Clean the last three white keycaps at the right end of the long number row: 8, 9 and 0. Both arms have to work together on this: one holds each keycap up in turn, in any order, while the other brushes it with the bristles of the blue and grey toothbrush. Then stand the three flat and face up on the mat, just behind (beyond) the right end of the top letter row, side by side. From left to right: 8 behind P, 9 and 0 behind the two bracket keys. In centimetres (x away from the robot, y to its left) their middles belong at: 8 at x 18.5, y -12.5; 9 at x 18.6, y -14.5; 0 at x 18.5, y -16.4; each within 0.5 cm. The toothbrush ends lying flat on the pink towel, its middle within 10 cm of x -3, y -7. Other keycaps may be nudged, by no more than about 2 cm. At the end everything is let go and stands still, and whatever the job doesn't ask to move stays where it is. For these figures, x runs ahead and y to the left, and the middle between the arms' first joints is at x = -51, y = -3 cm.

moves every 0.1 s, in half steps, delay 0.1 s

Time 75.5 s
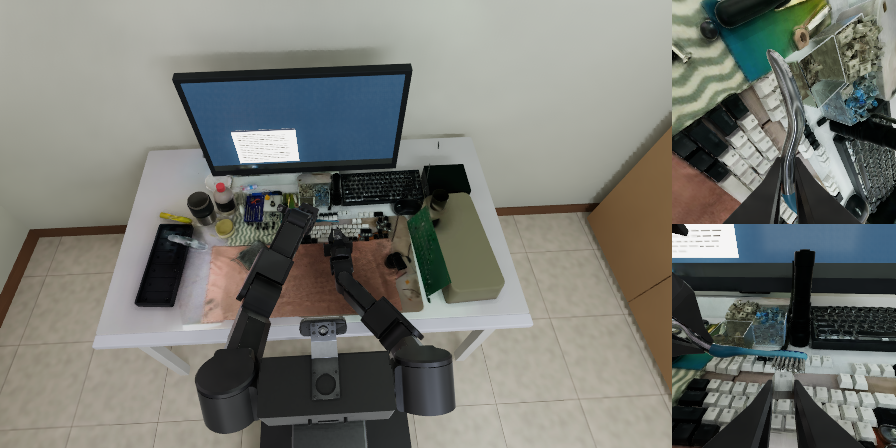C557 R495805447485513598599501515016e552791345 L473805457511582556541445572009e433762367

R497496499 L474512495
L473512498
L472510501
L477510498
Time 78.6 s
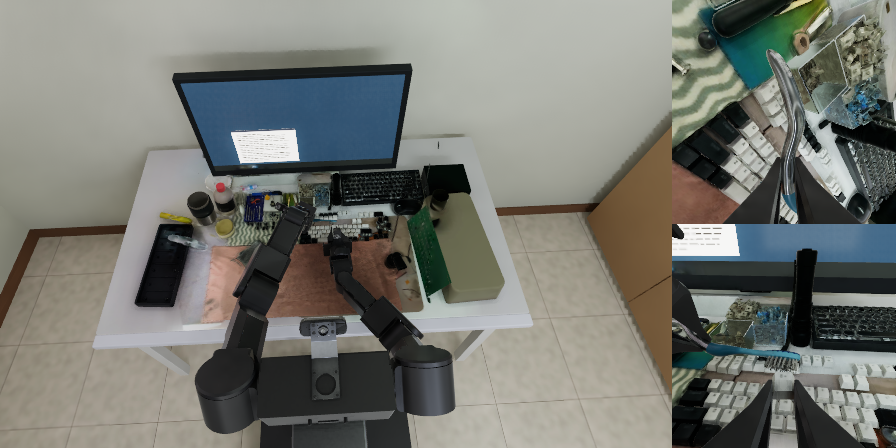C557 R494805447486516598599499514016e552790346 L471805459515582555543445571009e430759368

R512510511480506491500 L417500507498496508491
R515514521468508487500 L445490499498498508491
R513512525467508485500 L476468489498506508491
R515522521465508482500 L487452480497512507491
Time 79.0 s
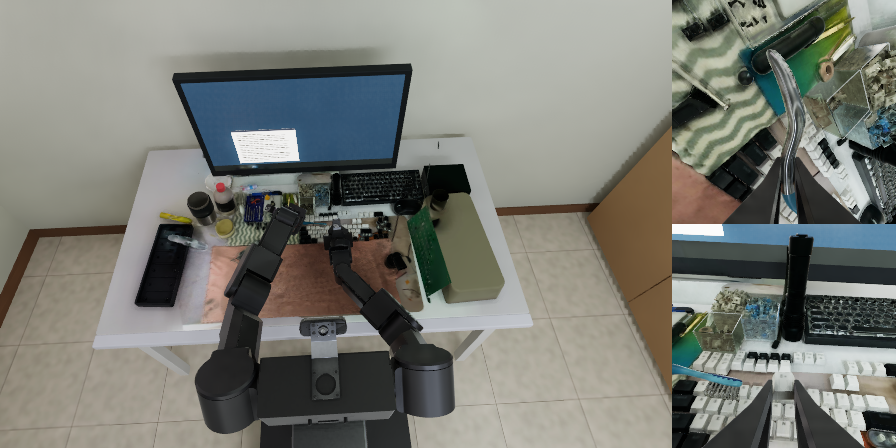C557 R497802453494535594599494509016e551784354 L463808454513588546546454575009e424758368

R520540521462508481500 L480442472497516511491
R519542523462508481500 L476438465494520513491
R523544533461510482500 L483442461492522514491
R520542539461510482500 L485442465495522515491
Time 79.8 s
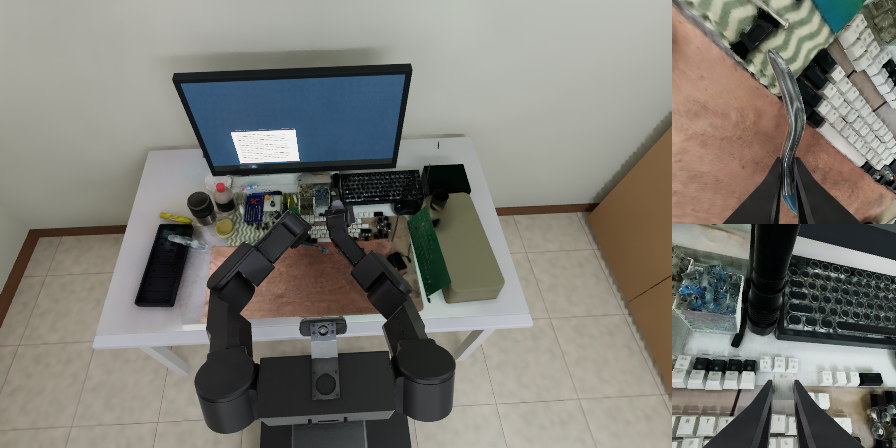C557 R504806469511566574597477506016e542764372 L467806431510597521570478568009e418751369

R523558500481506493500 L527496476495518510491
R521558496482506494500 L532504473493518511491
R515548490485506498500 L528492492500514507491
R514544482490506499500 L524498497503512505491
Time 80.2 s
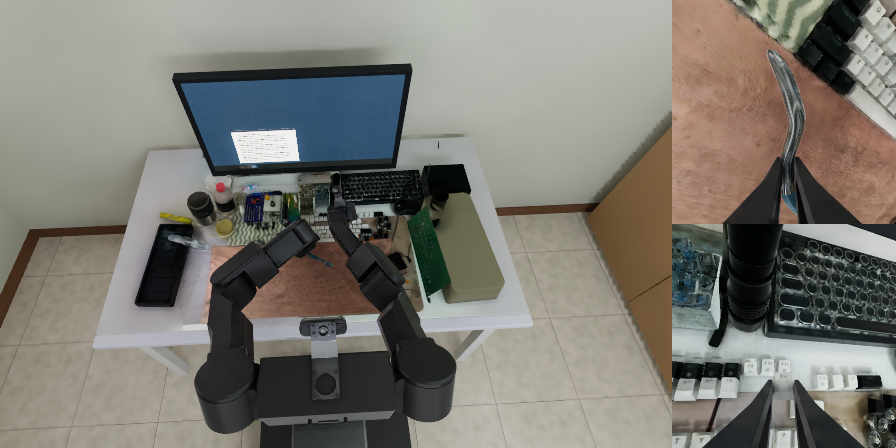C557 R507811472516571569596473506016e537758375 L473811422507599511578488561009e421750371

R513548475494502501500 L515504498500510504491
R512550474494502501500 L521512492499510506491
R514552473491502501500 L518508498500508504491
R512542478494502501500 L504508507502504503491
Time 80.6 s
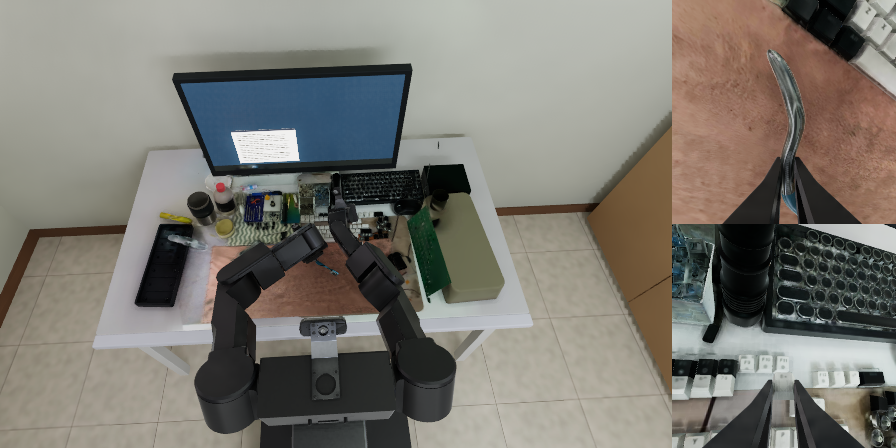C557 R507814470516571568596473505016e537759374 L479814418505600507583492556009e425750372

R510534482 L490514511502502503491
R506536480494500501500 L490514511
R506540480492502503500 L492510510
R507538481494502501500 L496506512504500502491
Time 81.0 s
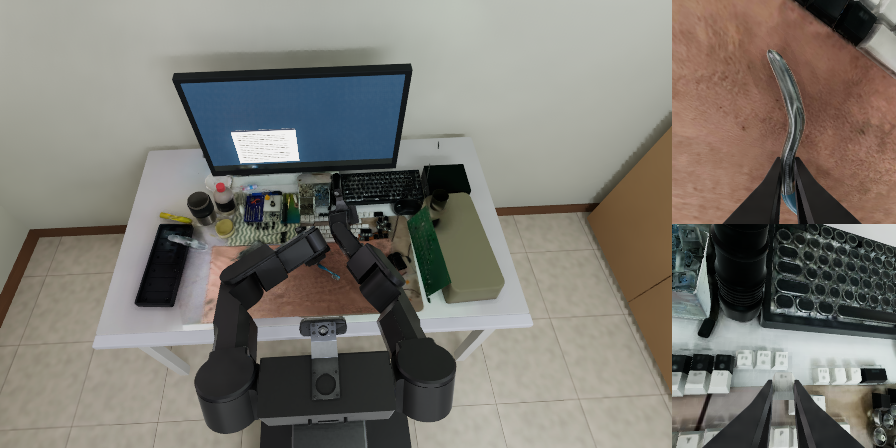C557 R508814470516571569596473506016e537760374 L479818417505600505583493555009e427751372

R508538479494502501500 L496506512504502502491
R505538478493502500500 L494506513
R507542477493502500500e504508495 L492506514502500503491
R507536481493502500500 L492500514
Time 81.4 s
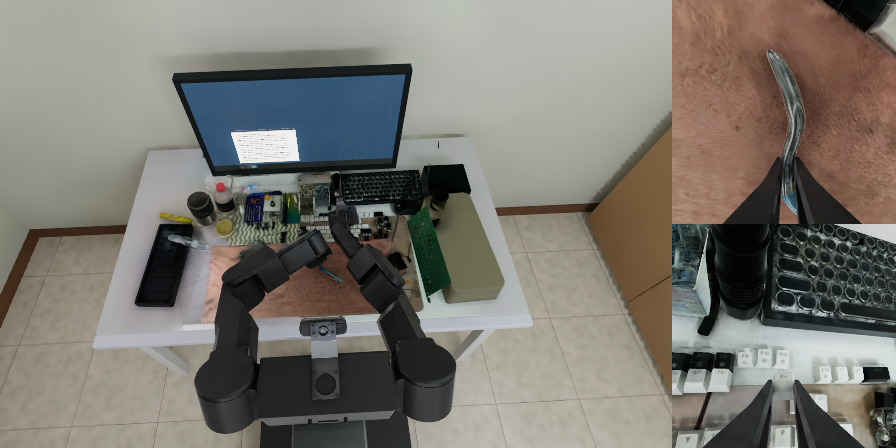C557 R507816469515572568597475505016e537760374 L480821416504600504584494554009e428752372

R511528484495500496500 L490492518
R512528485 L489488521507500500491
R512528485 L489488521507500500491
R508526486 L488488519506498501491
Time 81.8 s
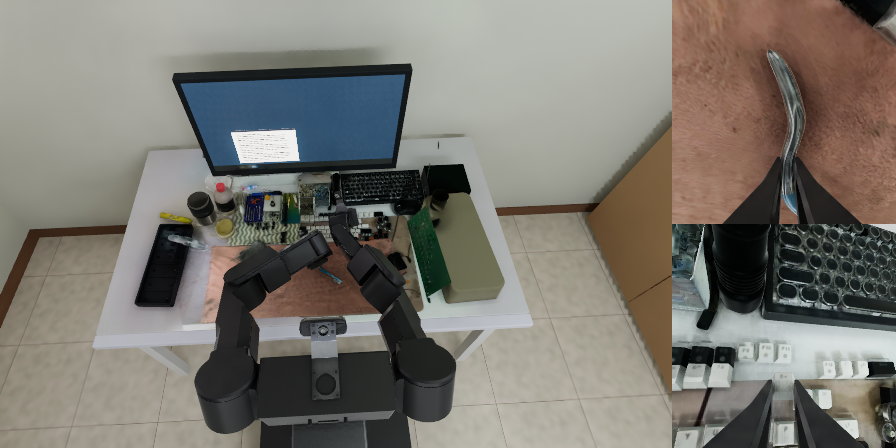C557 R508816469516572568596474505016e538760374 L481821416504600504584494554009e428752372

R508528486 L487488517
R507522489 L489488516
R505520490 L491492512
R503512493 L493492511
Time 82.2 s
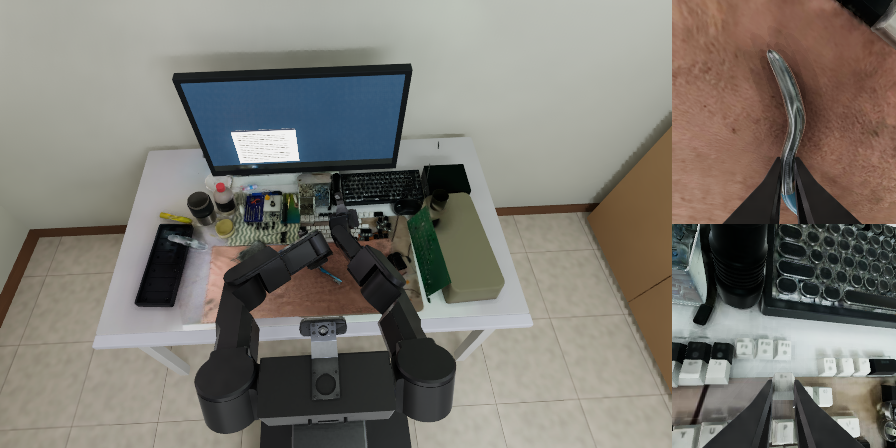C557 R508819468516572567596474505016e538760373 L481821416504600505584494554009e428752372

R501506497 L492492510
R502502499 L493496507
L493498504
L497500502
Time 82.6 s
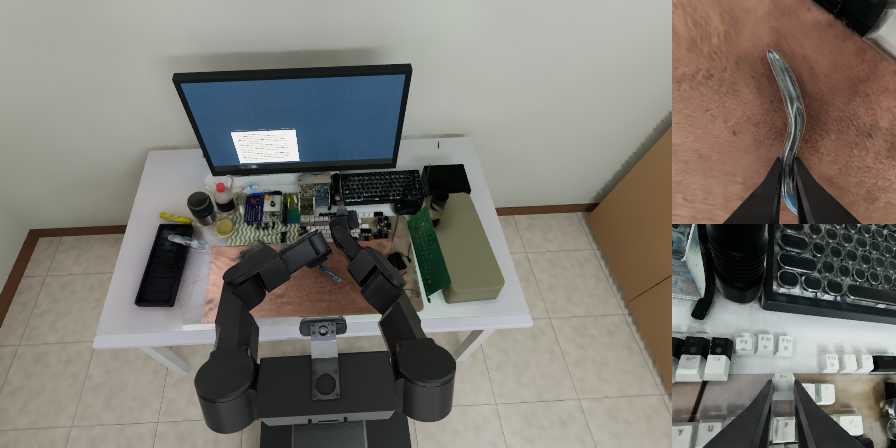C557 R508819468516572567596474505016e538761373 L480820417504600505584494554009e428751372

hold
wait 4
R500504496 L500506500
R499508491 L500512500
R499506494 L501510497
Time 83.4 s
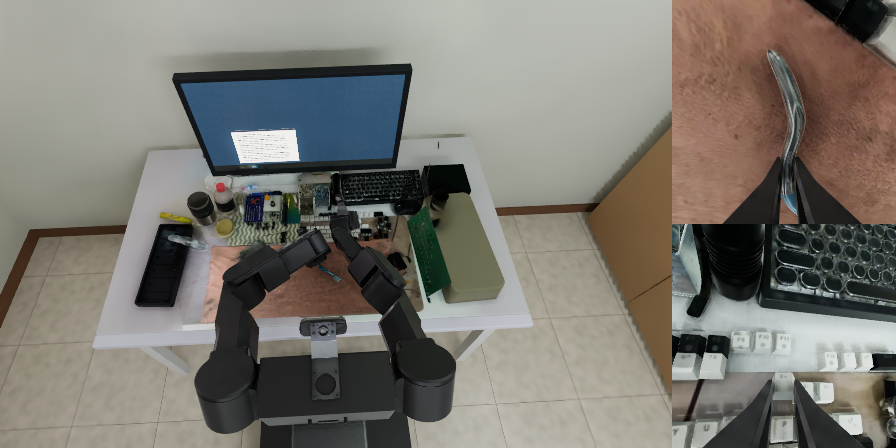C557 R509820467517573566596474505016e538761373 L479821418504600506584493554009e428751372

R496500498 L502512496
R497496499 L504512495
R496496500 L503512493
R497496499 L506510491
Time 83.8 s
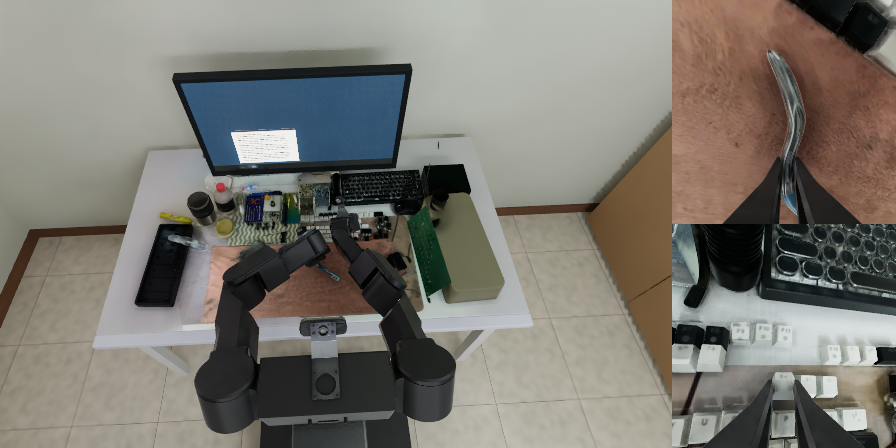C557 R509821466516573566596474505016e539762372 L479821419504600507583493555009e428751372

R498496501 L508510490
R497496502 L506510491
R498496501 L506508491
L504504495
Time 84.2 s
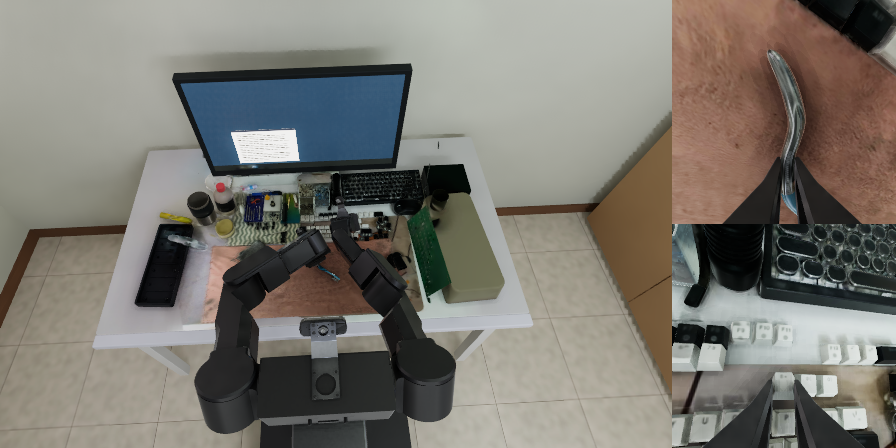C557 R509821466516573566596474505016e539763372 L479822418504600506583494555009e428752372

L505502497
R498498501 L503502498
L503500498
L503500498
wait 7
R500500500500500500514 L502500499500502500519
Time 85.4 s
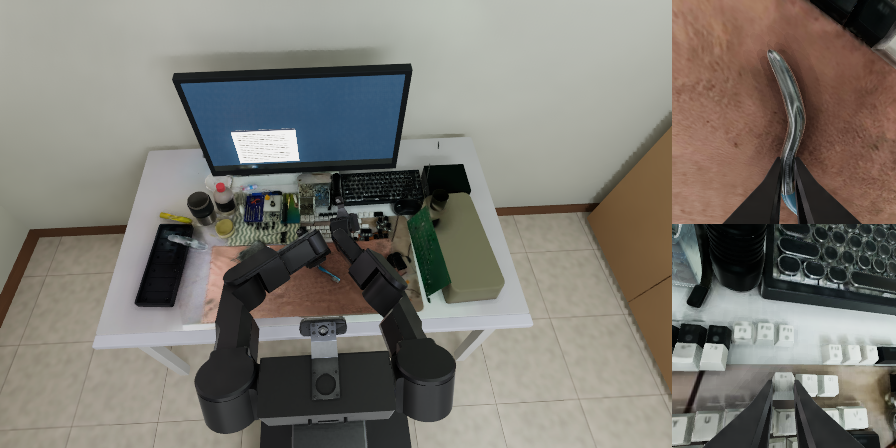C557 R509821466516573567596474505016e539763372 L479822418504600506583494555009e428752371

R500500500500500500506 L502500499500502500519
L500500500500500500516
hold
hold
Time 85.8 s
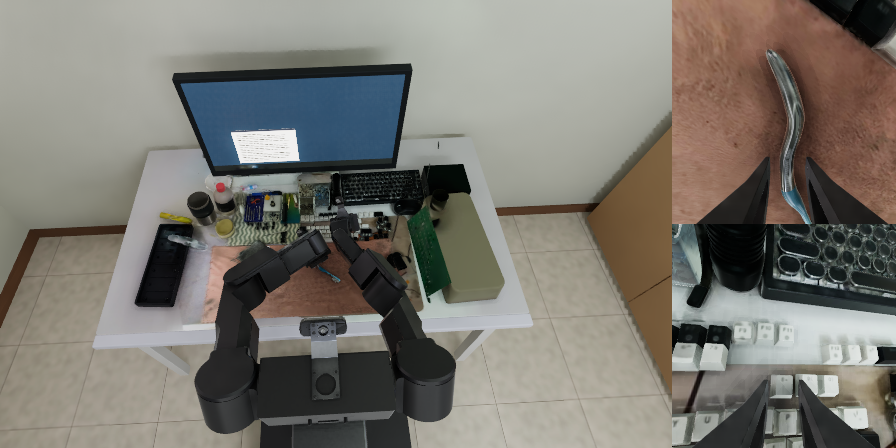C557 R509821466516573567596474505022e539763372 L479822418504600506584494555026e428752371

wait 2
R499490506 L500488500
R499484510 L499478498
R499468517 L498460501
R500456523 L499446506
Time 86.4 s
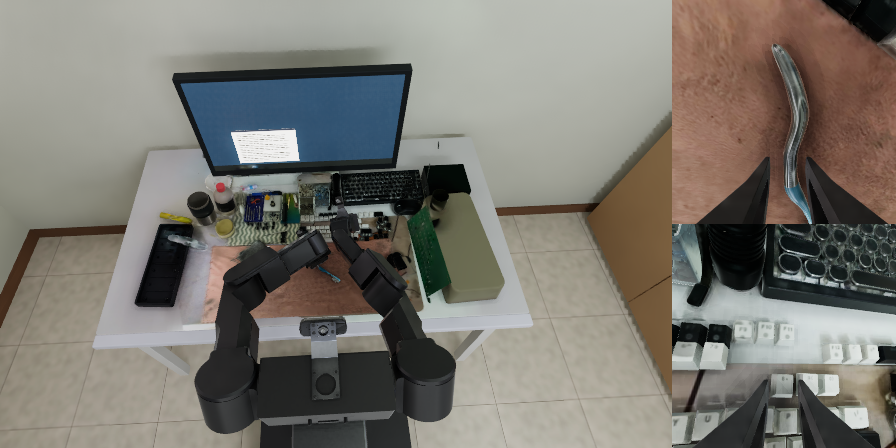C557 R509820466516574566596474505022e540762373 L479821416503600504583495555026e428751372

R504450518503500505500 L493438511
R510456505504498507500 L482442513
R522464486508496516504 L474452511504500500505
R524480471509496522500 L475458513504500500505
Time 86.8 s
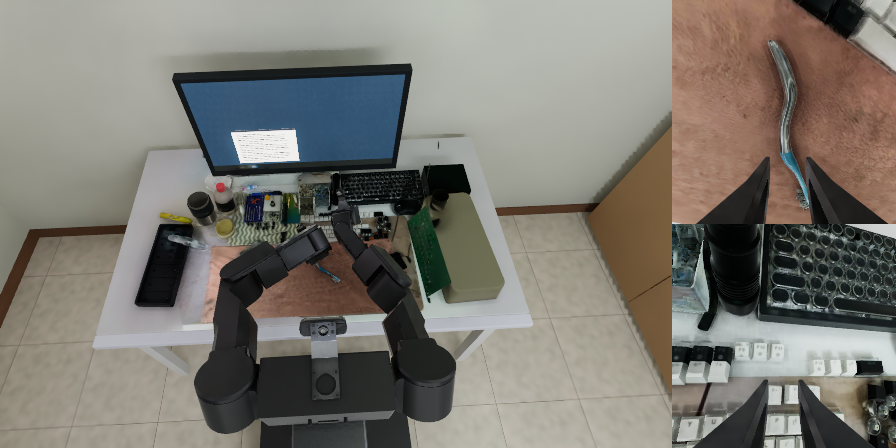C557 R510811468512572568597478506023e546763372 L479812417504600506584494554028e426747373

R517488471507496522500 L478466509
R507484477506496517506 L479474508
R498478482508496516505 L481480507
R498478485508496516500 L482484509
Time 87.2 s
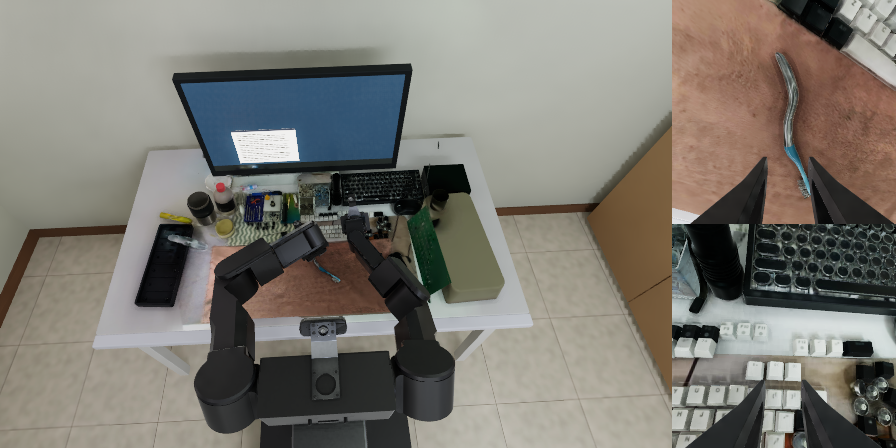C557 R514810461501570571599490508029e558770366 L477808418504600506584493554030e423744374

R509492488503498512500 L482484509
R514498489502500511500 L482484509
R508492490504500510500 L484486508
R505490490504500510500 L484486508
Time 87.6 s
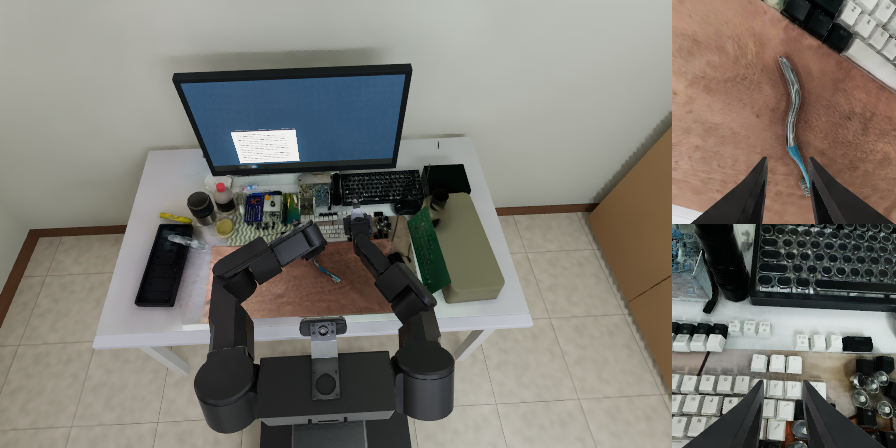C557 R516810459497569572600495509029e562773363 L476807418504600506584493554030e423743374

R505492490504500510500 L483484506
R506494494501500506500 L484486508
R503496498 L485488507
R499494503 L489490505
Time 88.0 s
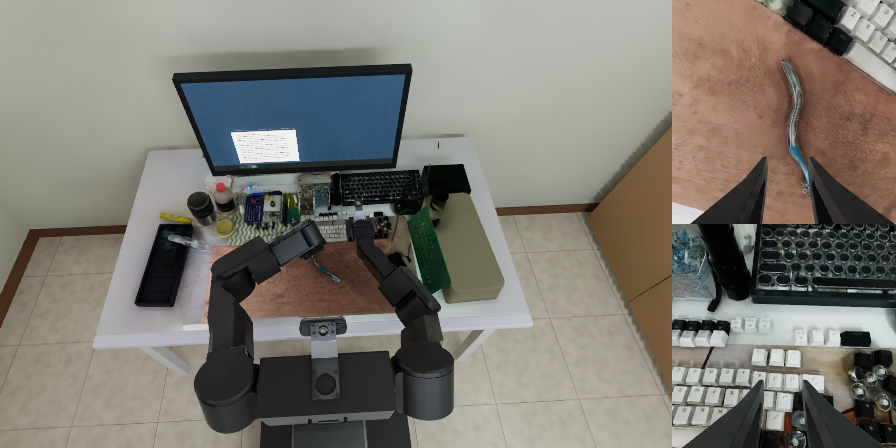C557 R517809457495568573600498509029e564774361 L476806418504600506584493554030e422743374

R499494503 L489492505
R499496503 L489492505
R499496503 L487492506
L490492506
L496494505
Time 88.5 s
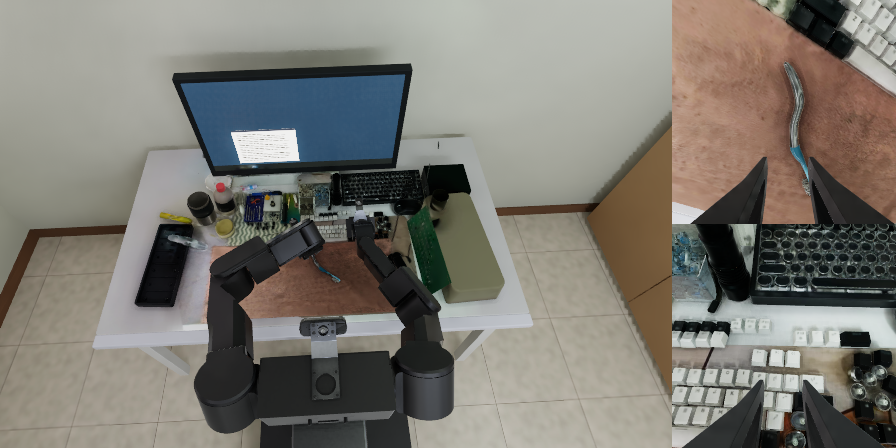C557 R517809458494568573600499509029e564774361 L474805419504600507584493554030e421742374

hold
hold
hold
hold
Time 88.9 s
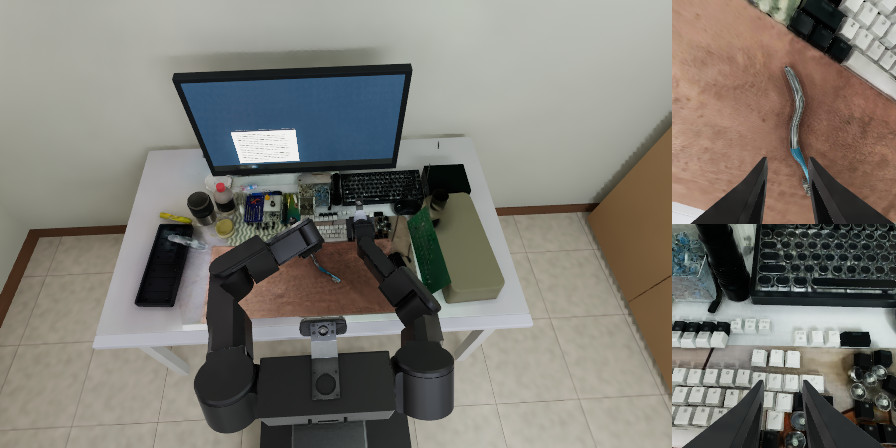C557 R517809458494568573600499509029e564774361 L474805419504600507584493554030e421742374

hold
hold
hold
hold
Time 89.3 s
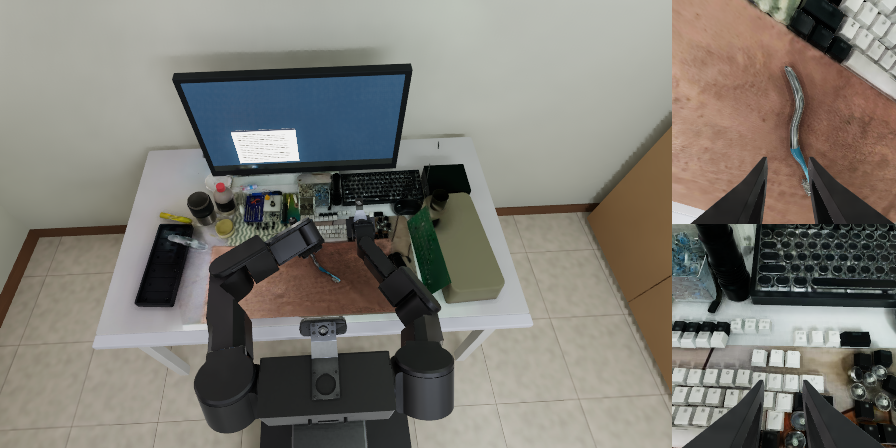C557 R517809458494568573600499509029e564774361 L474805419504600507584493554030e421742374

hold
hold
hold
hold
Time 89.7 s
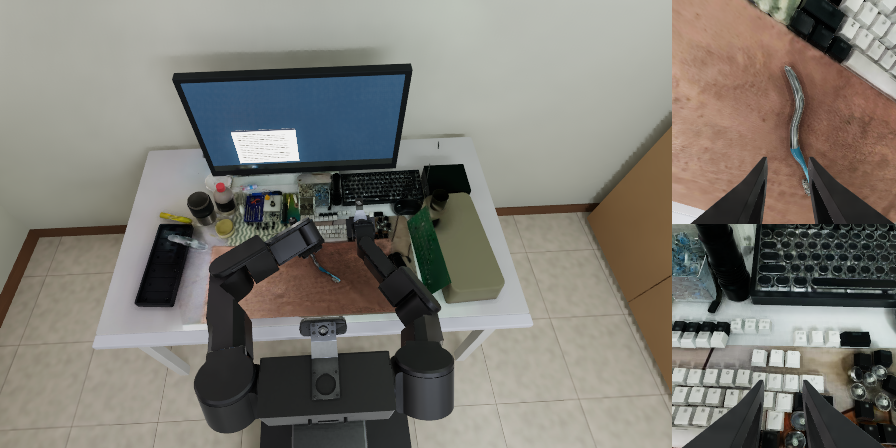C557 R517809458494568573600499509029e564774361 L474805419504600507584493554030e421742374

hold
hold
hold
hold
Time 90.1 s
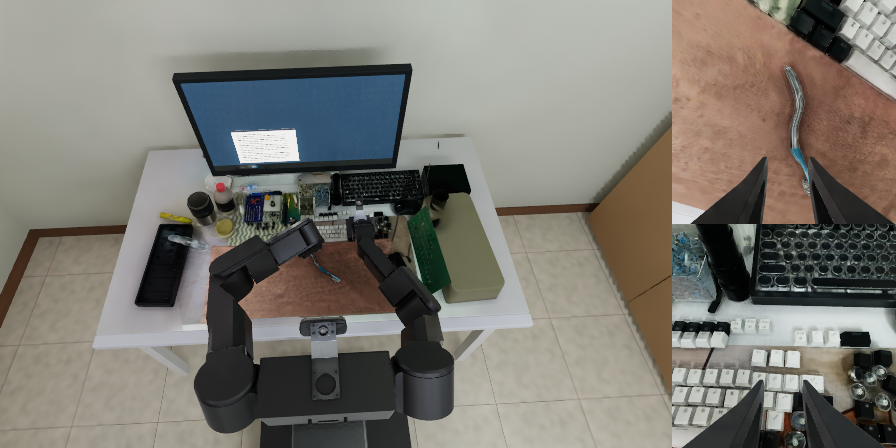C557 R517809458494568573600499509029e564774361 L474805419504600507584493554030e421742374

done
